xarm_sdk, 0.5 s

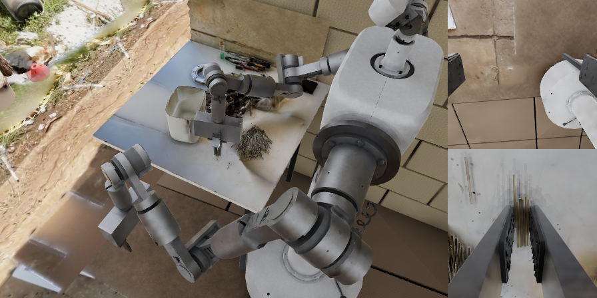R 445 -15 39, 1 1 -100, 96 27 1, 11. L 473 423 104, 0 -2 -100, 0 -100 2, 94. Camera 16 721 1096, 30 -55 -78, -88 -48 0
right.set_servo_cartesian([445.2, -14.7, 39.2, 179.2, -0.4, 105.8])
right.set_gripper_position(103)
left.set_servo_cartesian([472.7, 422.9, 103.8, 178.9, 0.2, 0.0])
left.set_gripper_position(849)

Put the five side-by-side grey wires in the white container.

right.set_servo_cartesian([540.7, -59.0, 217.7, 169.4, -14.8, 89.7])
right.set_gripper_position(59)
left.set_servo_cartesian([472.7, 422.9, 103.8, 179.0, 0.2, 0.0])
